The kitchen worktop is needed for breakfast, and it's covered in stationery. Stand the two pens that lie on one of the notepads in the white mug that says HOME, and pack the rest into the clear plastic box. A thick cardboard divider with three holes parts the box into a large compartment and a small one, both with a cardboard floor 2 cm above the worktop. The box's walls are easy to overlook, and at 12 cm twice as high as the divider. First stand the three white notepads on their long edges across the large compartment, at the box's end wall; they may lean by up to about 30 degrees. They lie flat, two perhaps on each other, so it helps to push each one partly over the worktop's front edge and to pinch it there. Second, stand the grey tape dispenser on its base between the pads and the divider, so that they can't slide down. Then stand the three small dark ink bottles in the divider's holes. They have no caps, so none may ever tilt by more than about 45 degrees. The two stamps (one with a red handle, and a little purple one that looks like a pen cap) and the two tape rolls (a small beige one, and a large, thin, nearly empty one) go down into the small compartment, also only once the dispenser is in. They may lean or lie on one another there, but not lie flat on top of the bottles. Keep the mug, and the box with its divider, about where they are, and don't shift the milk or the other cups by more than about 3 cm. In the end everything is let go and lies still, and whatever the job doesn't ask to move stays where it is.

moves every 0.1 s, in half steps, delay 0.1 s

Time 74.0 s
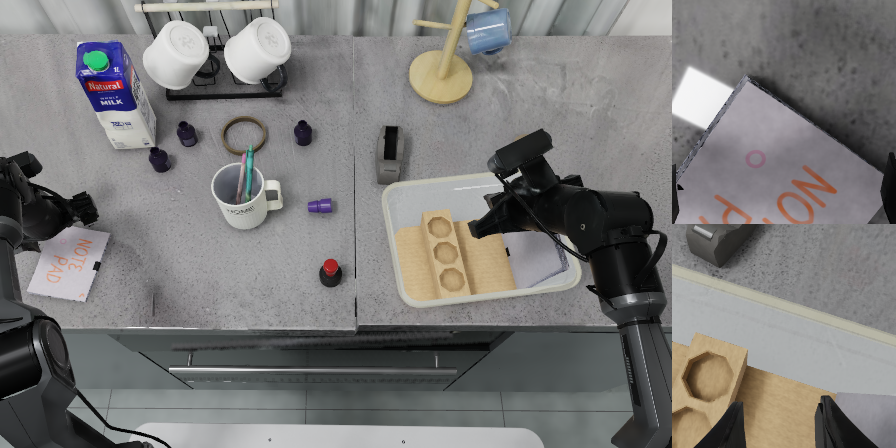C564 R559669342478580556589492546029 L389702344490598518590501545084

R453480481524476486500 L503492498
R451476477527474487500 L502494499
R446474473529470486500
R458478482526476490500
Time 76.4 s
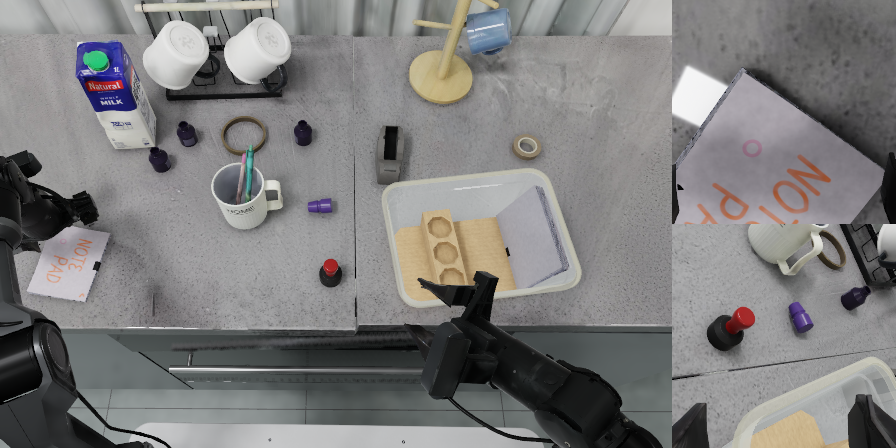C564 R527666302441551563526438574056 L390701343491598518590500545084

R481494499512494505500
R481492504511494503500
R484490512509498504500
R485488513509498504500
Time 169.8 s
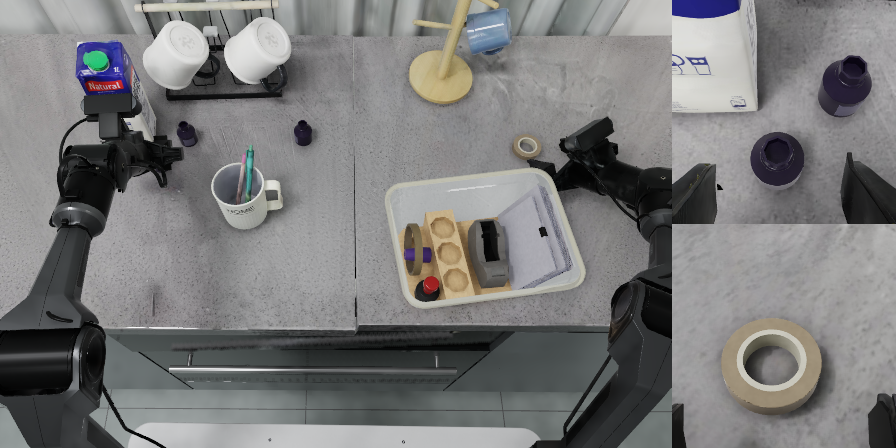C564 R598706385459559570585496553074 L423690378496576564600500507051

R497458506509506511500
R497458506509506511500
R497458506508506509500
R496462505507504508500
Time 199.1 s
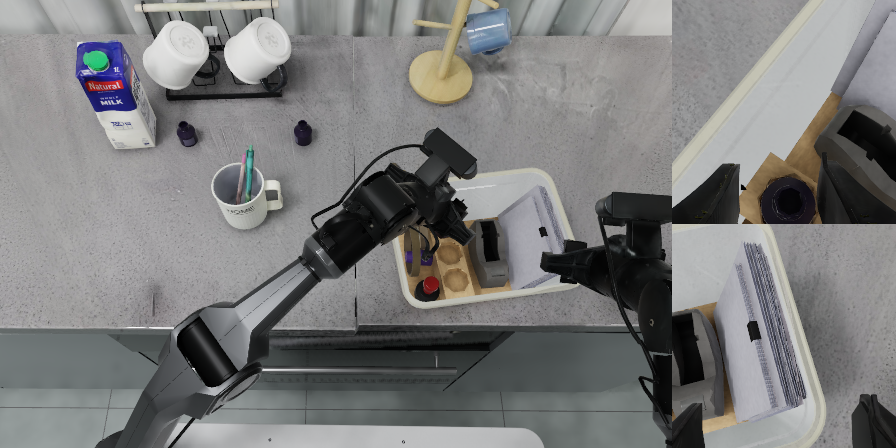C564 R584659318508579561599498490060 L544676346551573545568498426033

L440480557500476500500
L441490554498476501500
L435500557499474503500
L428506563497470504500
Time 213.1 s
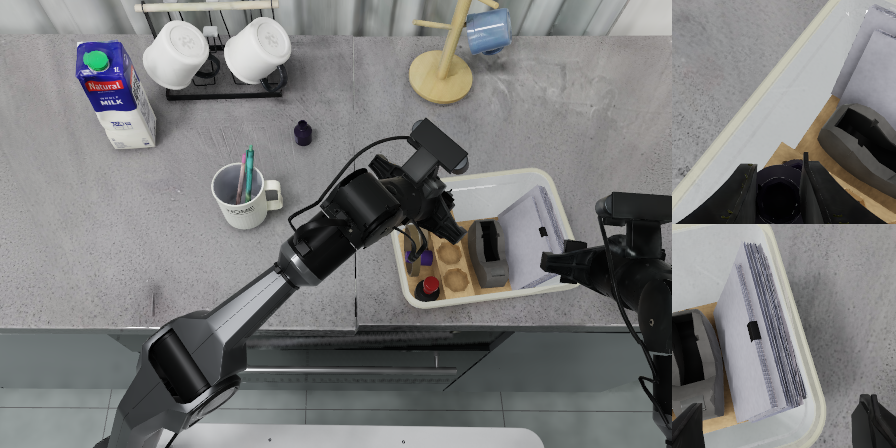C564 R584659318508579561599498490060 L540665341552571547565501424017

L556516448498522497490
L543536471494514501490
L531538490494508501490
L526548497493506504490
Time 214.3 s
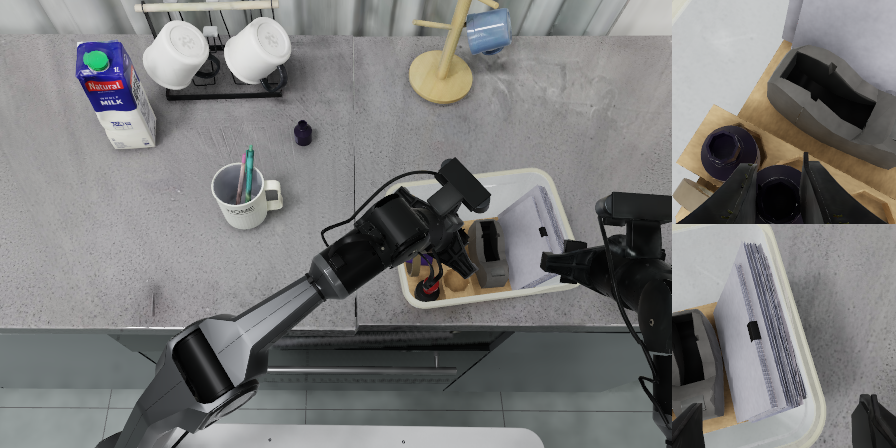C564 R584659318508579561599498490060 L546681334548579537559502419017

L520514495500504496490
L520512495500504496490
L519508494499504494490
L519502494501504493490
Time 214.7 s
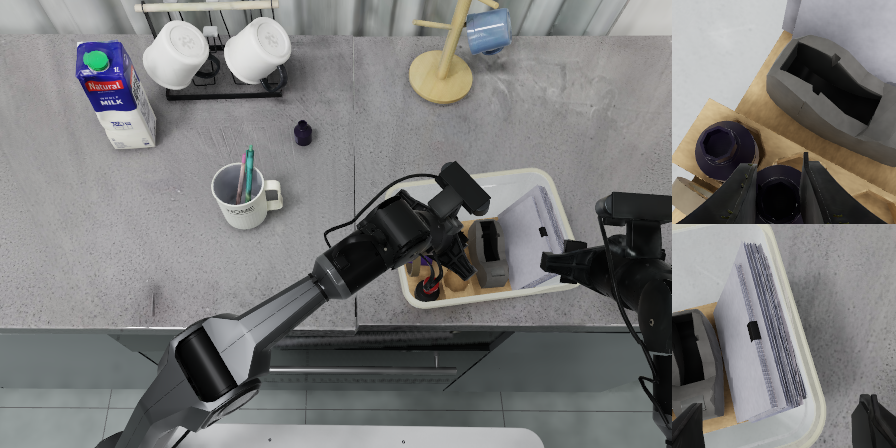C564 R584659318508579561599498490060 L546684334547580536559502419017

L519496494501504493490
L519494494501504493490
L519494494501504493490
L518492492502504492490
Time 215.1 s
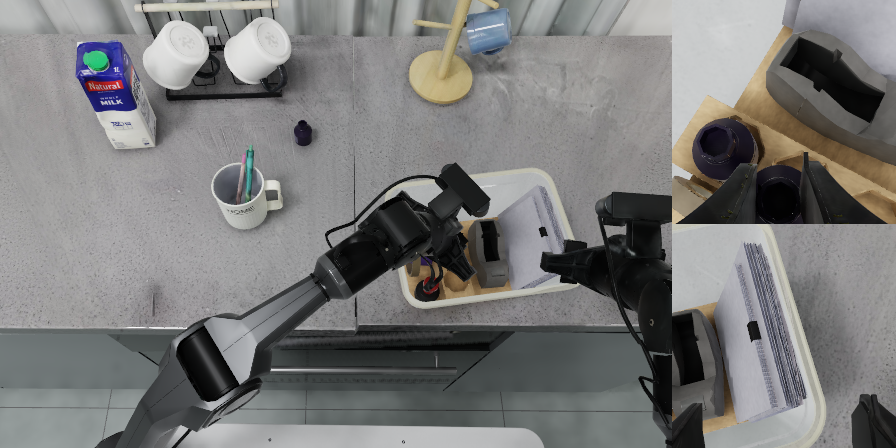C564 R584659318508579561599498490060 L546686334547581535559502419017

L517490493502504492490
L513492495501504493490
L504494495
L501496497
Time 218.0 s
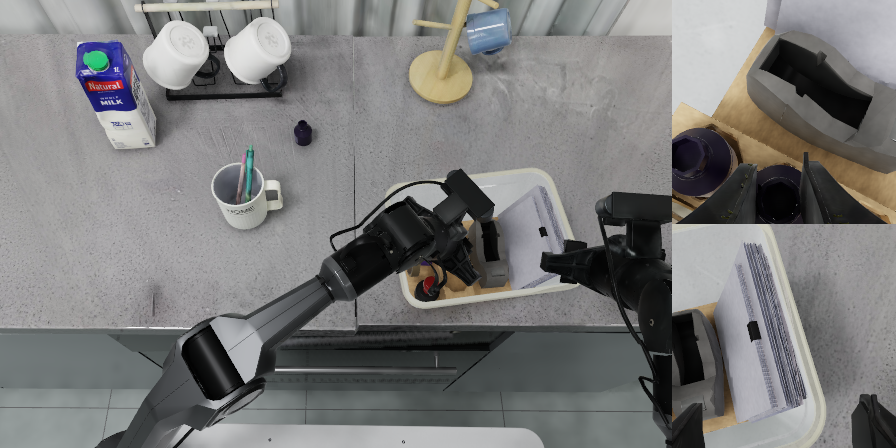C564 R584659318508579561599498490060 L549688334549580534557500418017

L498520501
L498518501
L498514501
L497510499
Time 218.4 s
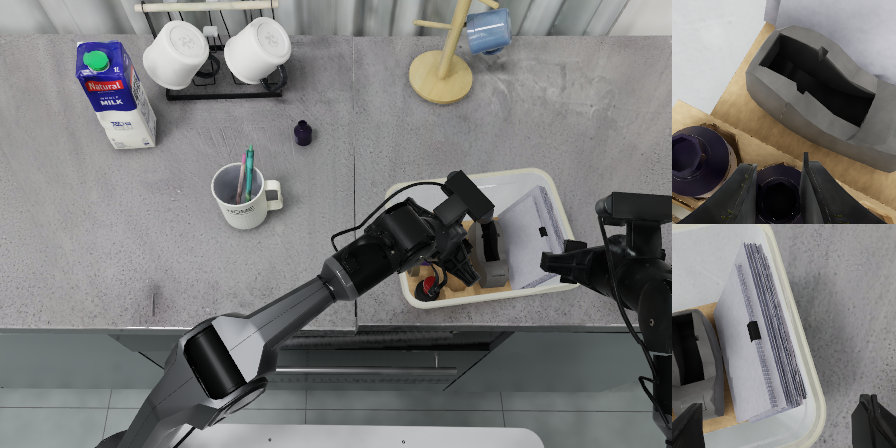C564 R584659318508579561599498490060 L549690334548581533557500418017

L497506499
L497506499
L499506498
L499504498
L497504499
L499504498
L499504498
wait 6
L500502500498500501514
L500502500498500501513
L500502500500500500511
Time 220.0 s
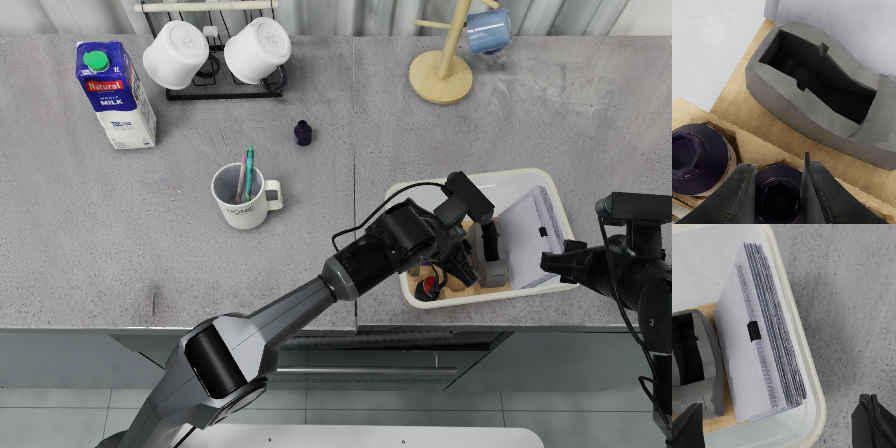C564 R584659318508579561599498490060 L549690334548581533557500418018

L504492503
L505486504504500495500
L504486503
L500460500505500493500
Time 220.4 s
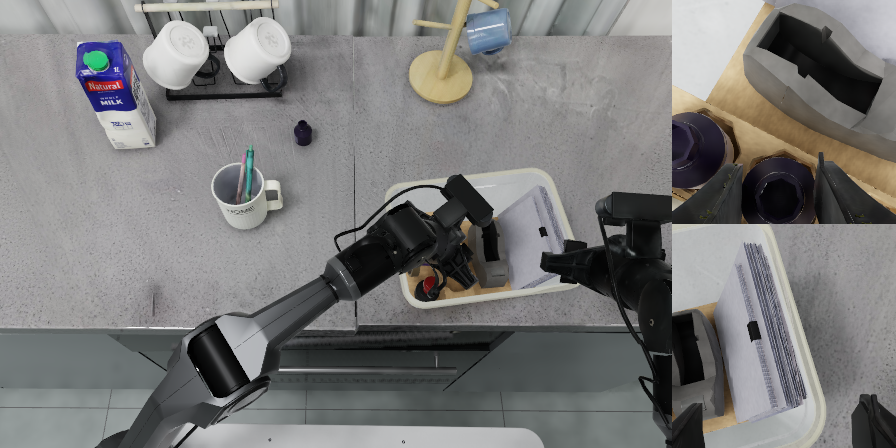C564 R584659318508579561599498490060 L549693333546583532557500418029

L497434499506500490500
L482414517508494489500
L465400536509490488500
L451418555507486492505
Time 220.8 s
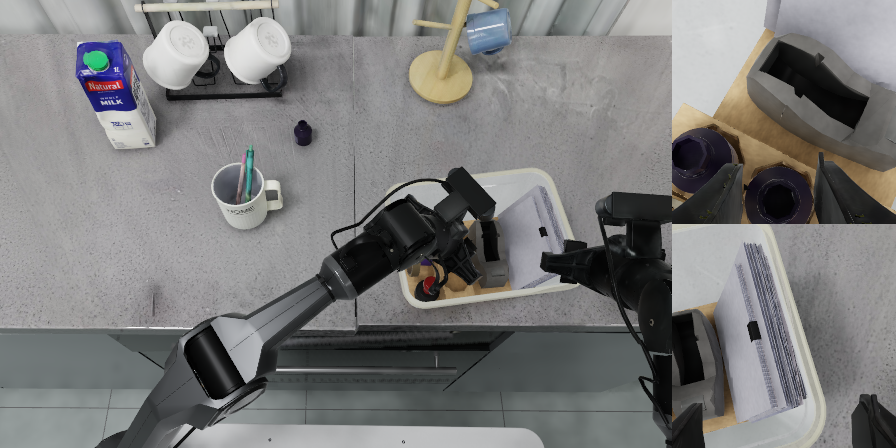C564 R584659318508579561599498490060 L549685334549580534557500418029

L441440570505484493505
L439458575504482495500
L439474575503482496500
L440480573503484496500
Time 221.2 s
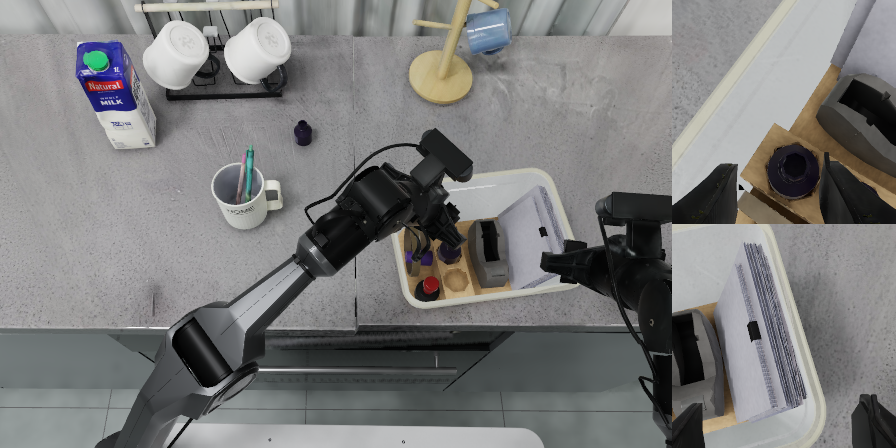C564 R584659318508579561599498490060 L540676344549577541564500423033

L440490573502484499500
L440498573502484499505
L440500573501482497505
L440504573501482497500
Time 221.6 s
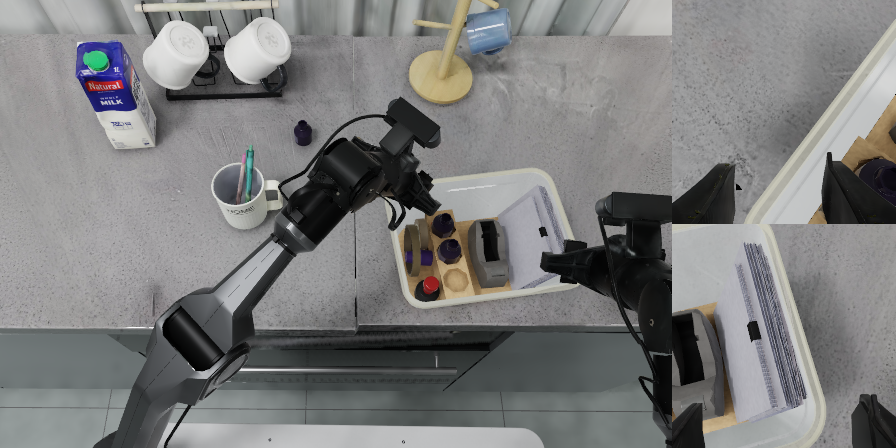C564 R584659318508579561599498490060 L530673356545576547571501430036

L440506573503484496500
L440506573503484496500
L439506571504484495500
L438512569503484496500
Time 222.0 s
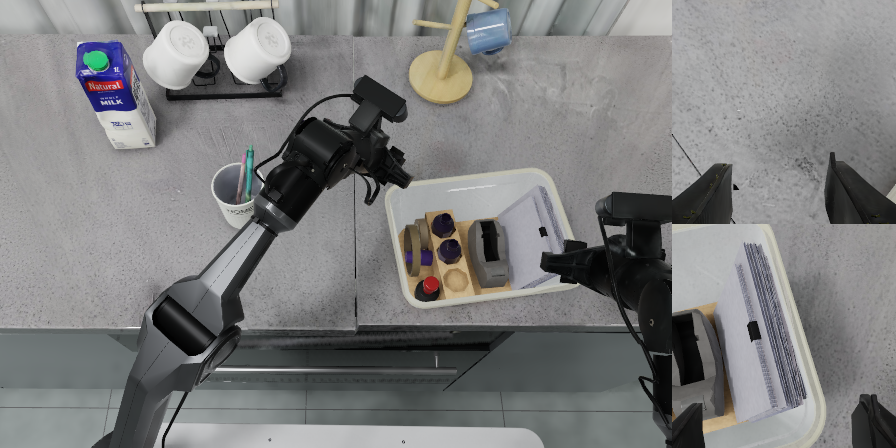C564 R584659318508579561599498490060 L520674367541576551578501437038

L436514570504484495500
L436516570504484495500
L435522568504484495506
L435524564504484495506
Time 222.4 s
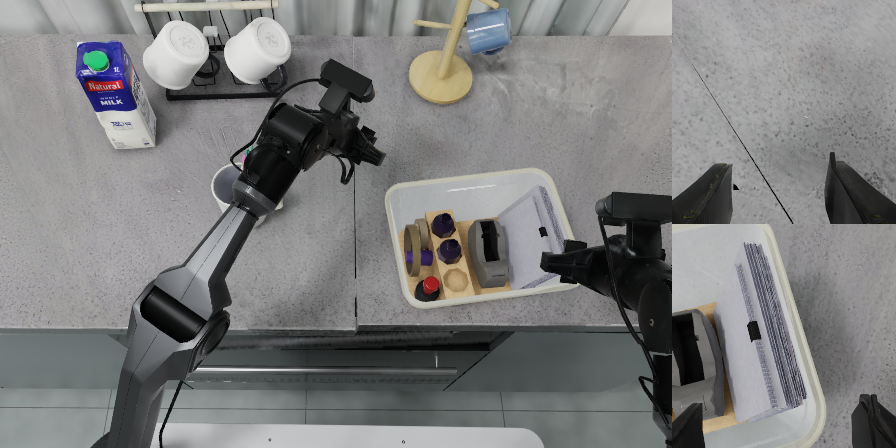C564 R584659318508579561599498490060 L509676377536574556583501445039

L434526562504484495500
L433530556504484495500
L436528550504486495500
L443526541503488496500
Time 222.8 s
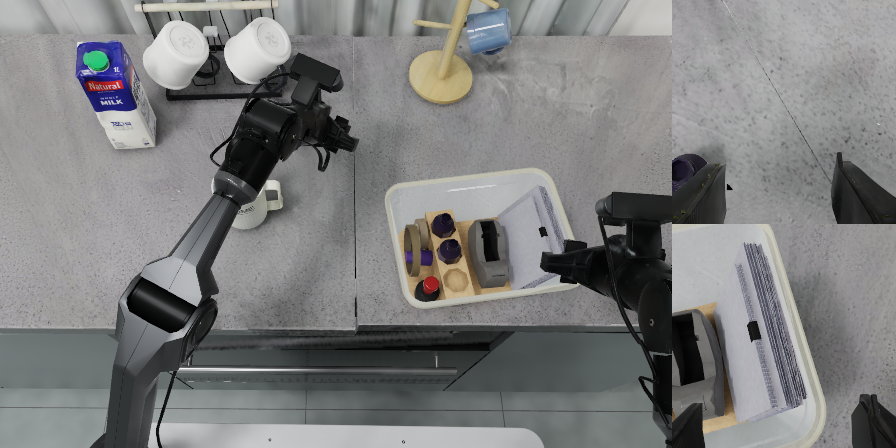C564 R584659318508579561599498490060 L499683386532574559588501452043

L452512534504490495500
L470498524504492495500
L475498516504494495505
L477500513503494496505
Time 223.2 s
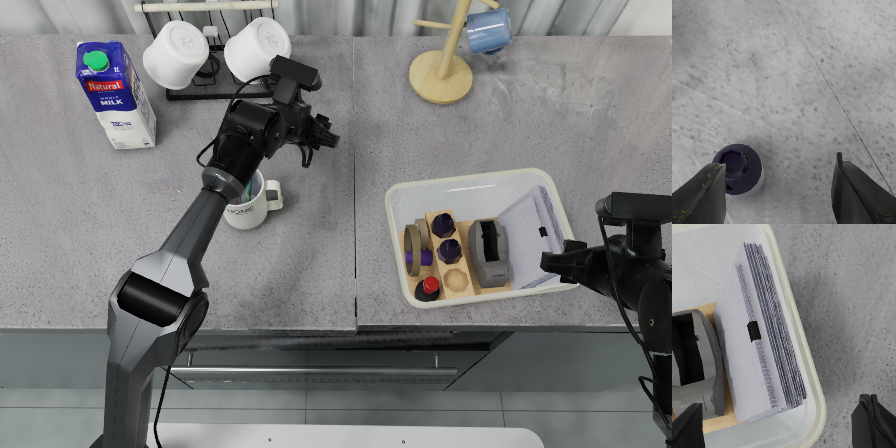C564 R584659318508579561599498490060 L491687390529574561590501457044

L476504511501494497500
L478498510503494496500
L478496510503496498500
L480496509
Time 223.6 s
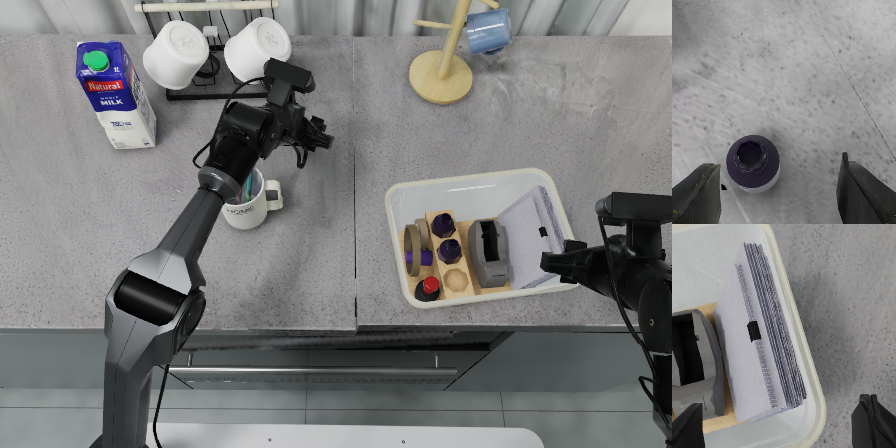C564 R584659318508579561599498490060 L489690391527575560591501458047

L480494509503496498500
L481492511503496496500
L486488508503496496500
L490486506
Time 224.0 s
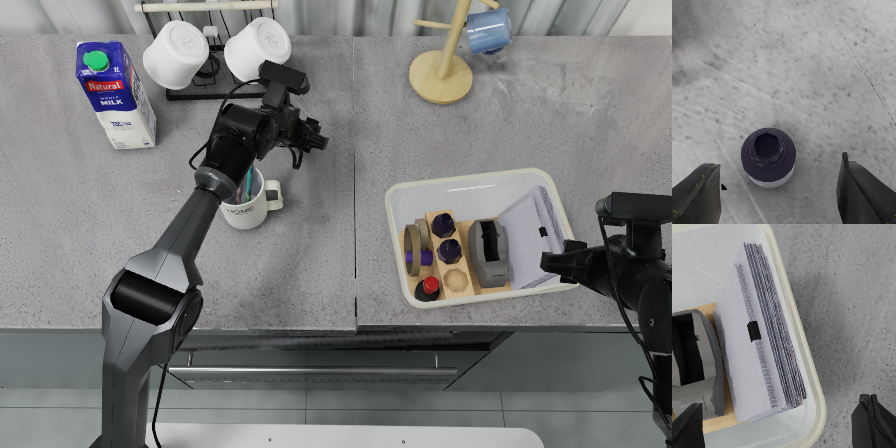C564 R584659318508579561599498490060 L486692391526575560592501460047

L494488506
L494488506
L494488506
L494488506
L496488505
L499488503
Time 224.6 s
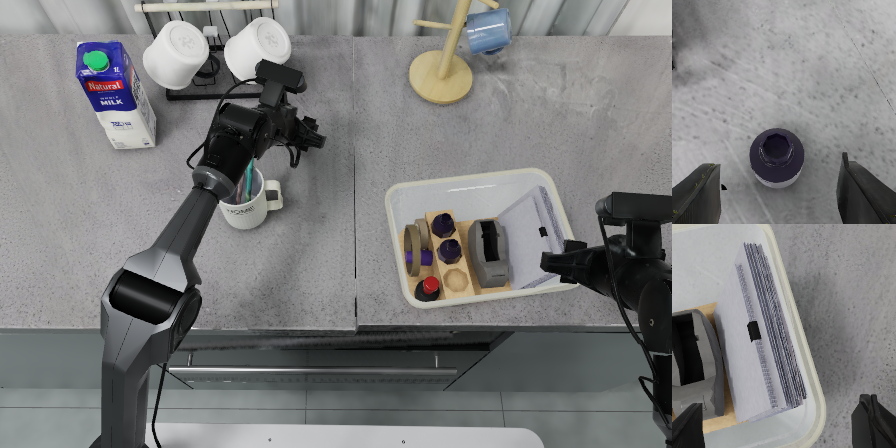C564 R584659318508579561599498490060 L485691392526575561592501461047

L501490502
L500494500
L500496500
hold
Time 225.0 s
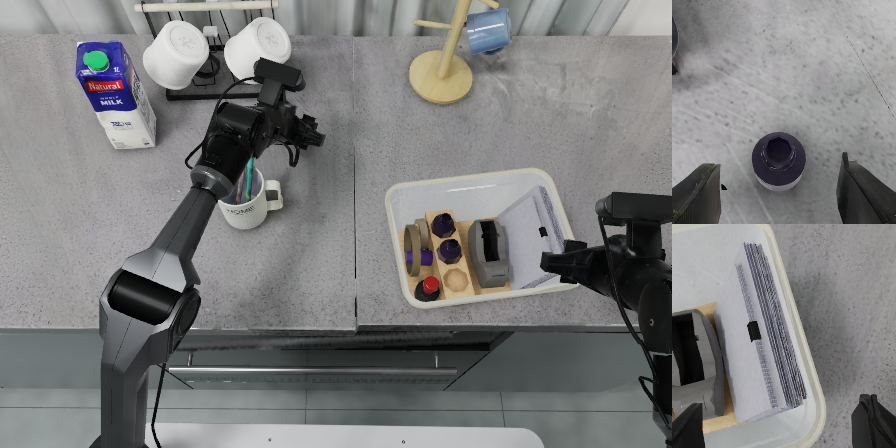C564 R584659318508579561599498490060 L485691392526575561592500461047

hold
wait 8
L505516513
L511530524
L511530524
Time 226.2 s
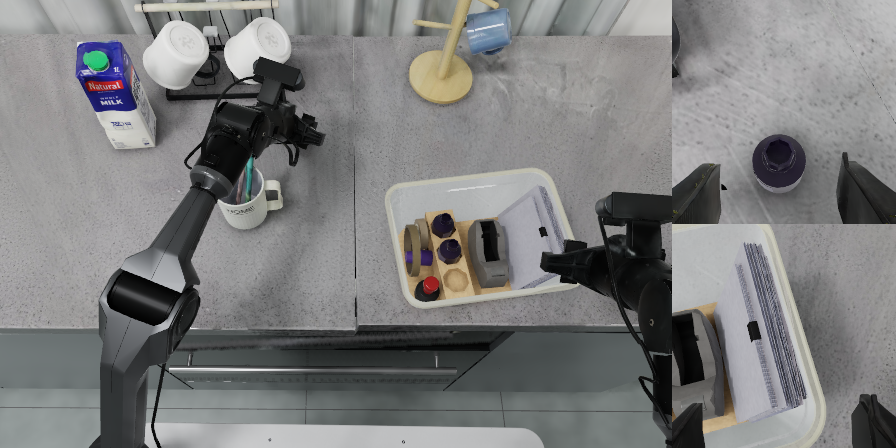C564 R584659318508579561599498490060 L485690393526574562592500461047

L511538524
L510534522
L512528521
L510522517
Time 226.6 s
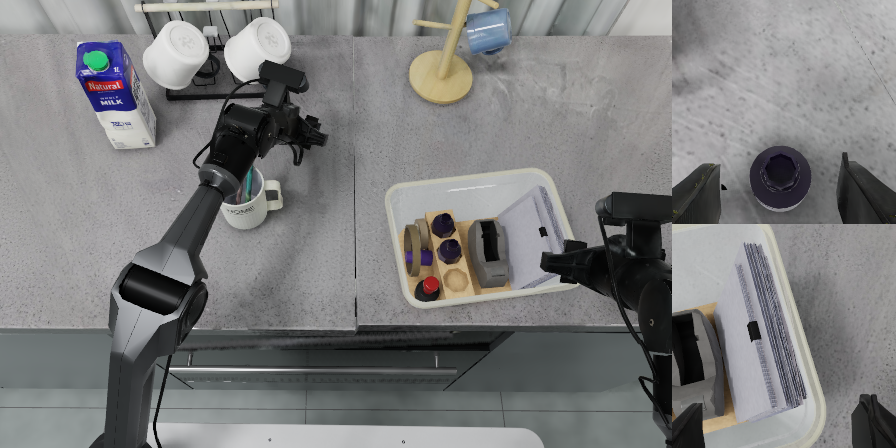C564 R584659318508579561599498490060 L486696396526575561592500461047

L508516514
L508514514
L510512513
L510514513
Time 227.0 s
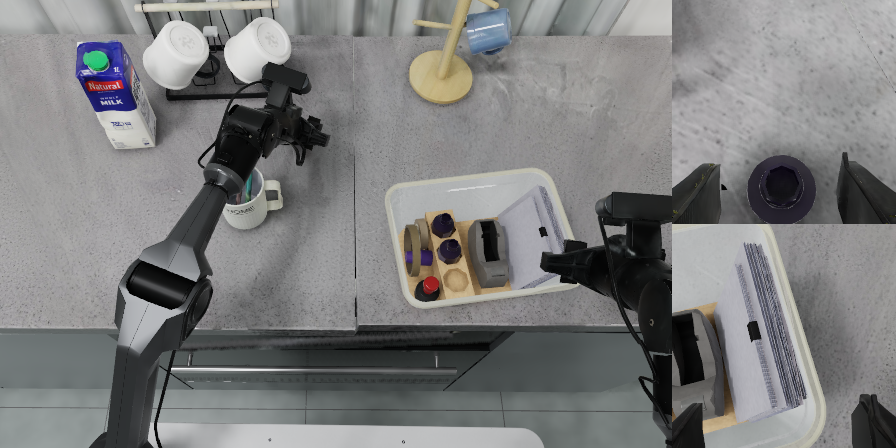C564 R584659318508579561599498490060 L487699398526575561592500461047

L510514513
L509510511
L507506508
L506502503
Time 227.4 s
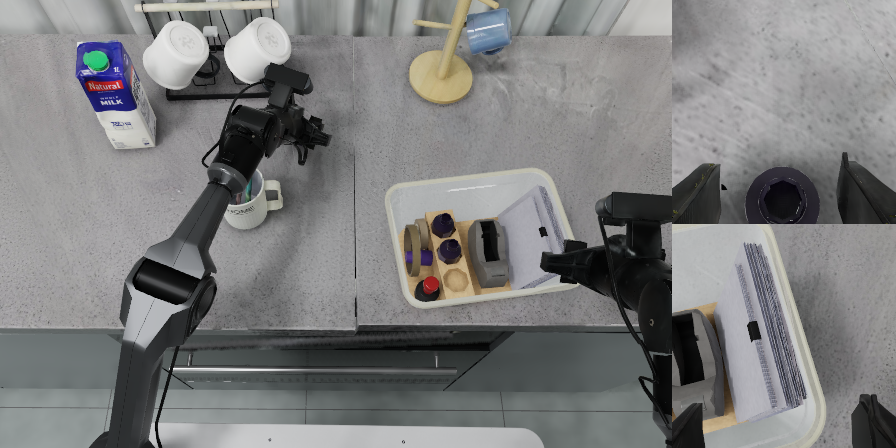C564 R584659318508579561599498490060 L488701399526574562592500461047

L505500502502500499460
L505500502502500499460
L505500502502500499466
L504502500500500500483
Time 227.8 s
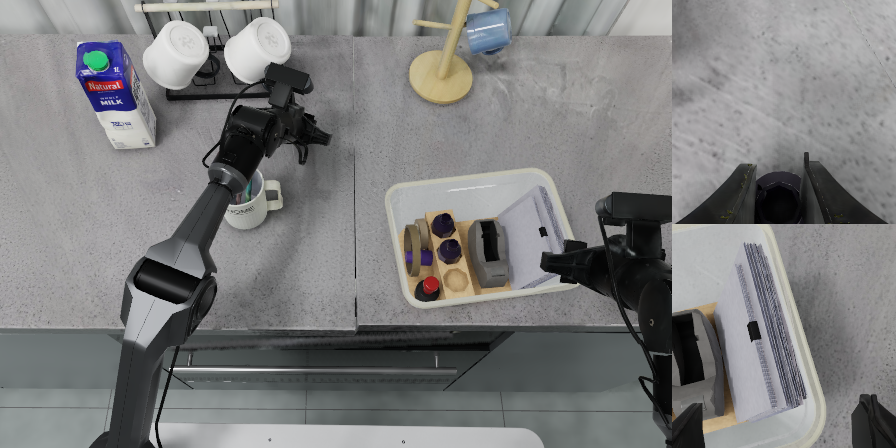C564 R584659318508579561599498490060 L488701400526574562592500461018

L502502499500500500483
L500502500500500500483
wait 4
L505468493506502499490
L508436486510504497490
L528426468506514499490
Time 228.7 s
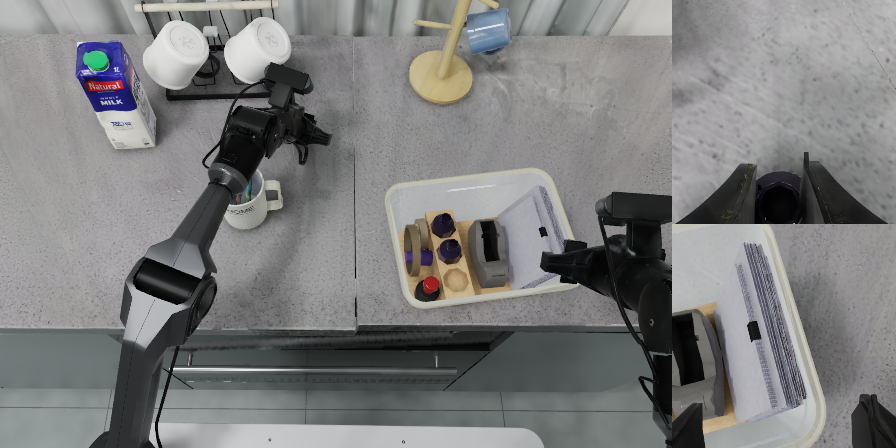C564 R584659318508579561599498490060 L488701400526574562592500461017

L547420453505522502490
L561428441500528504490
L552446450499524503490
L564436442501528502490
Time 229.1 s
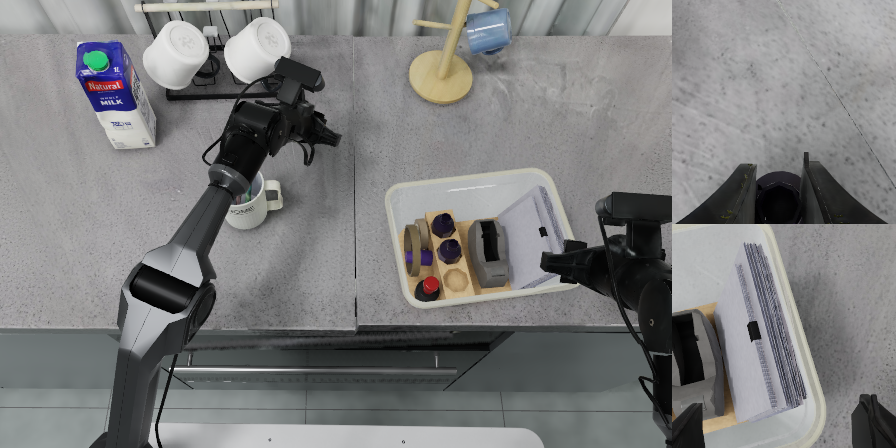C564 R584659318508579561599498490060 L494692394532573560588501453017

L577420429504534500490
L577416425506536499490
L576418423506536499490
L567428431506532499490
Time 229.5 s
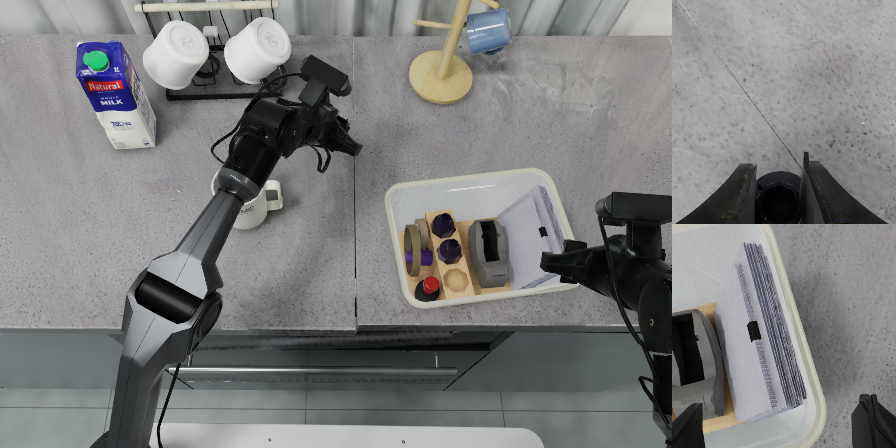C564 R584659318508579561599498490060 L505683385541573555579502439017

L546448447503524498490
L545450445505524497490
L548448439505526497490
L553444431505530497490
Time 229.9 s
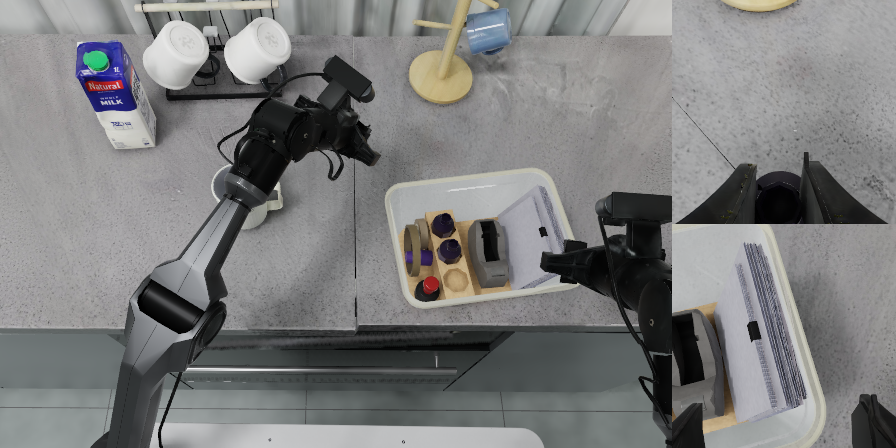C564 R584659318508579561599498490060 L513676377548571551571503430017

L546456440503526498490
L545454438505526497490
L545450433507528496490
L549444424507530496490
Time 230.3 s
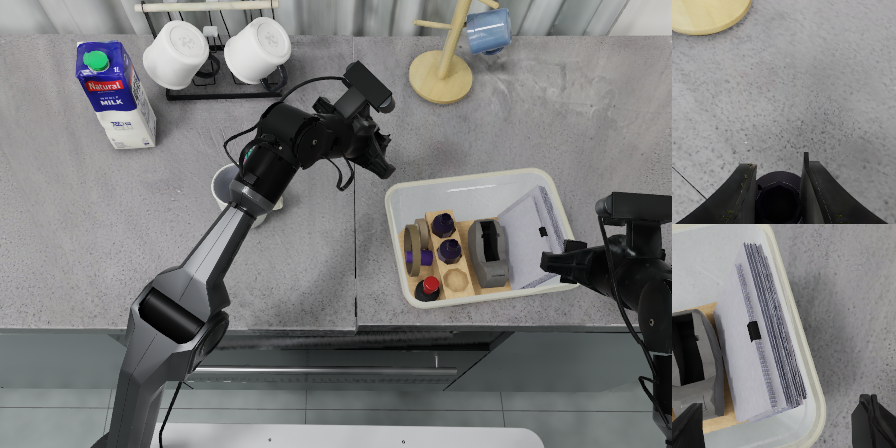C564 R584659318508579561599498490060 L520670369554570547562505421017

L542458435504526495490
L540462432503526496490
L542460428504528495490
L546460419504532495490
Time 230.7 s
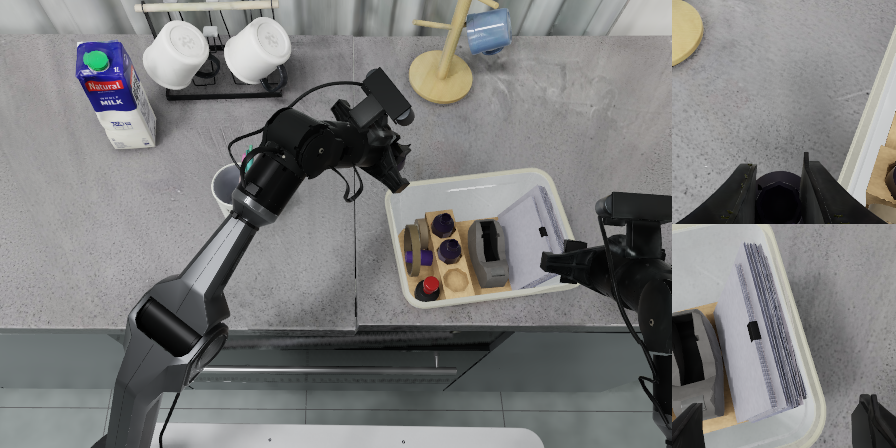C564 R584659318508579561599498490060 L527664360561568542551507415017

L541468429503528496490
L541472426503530496490
L541474422503530496490
L547472412504534495490
